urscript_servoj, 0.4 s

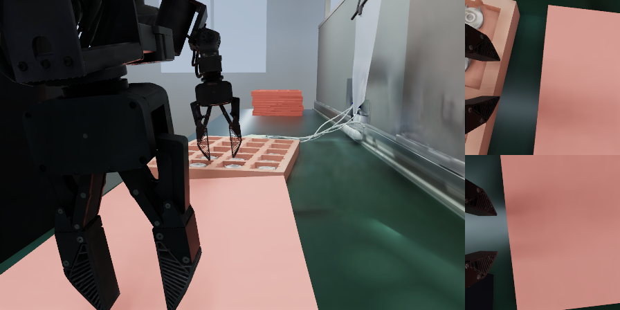R joints 14 -58 7 -56 27 -29 44, 214 -572 75, 11 12 -99, 99 -5 10, 48. L joints 13 11 -49 -106 -76 55 -64, 201 27 74, 12 -12 -99, -99 -13 -10, 48. Camera 314 -853 239, -10 98 -18, 100 10 0
servoj([0.2430, -1.0176, 0.1233, -0.9778, 0.4629, -0.5128, 0.7716]) # right
rq_move(136) # right
servoj([0.2218, 0.1981, -0.8602, -1.8438, -1.3212, 0.9566, -1.1122]) # left
rq_move(135) # left

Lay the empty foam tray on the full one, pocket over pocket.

servoj([0.1542, -1.0184, 0.1915, -0.8816, 0.5428, -0.5775, 0.7449]) # right
rq_move(140) # right
servoj([0.1307, 0.1665, -0.9869, -1.7490, -1.3250, 1.0350, -1.1388]) # left
rq_move(139) # left
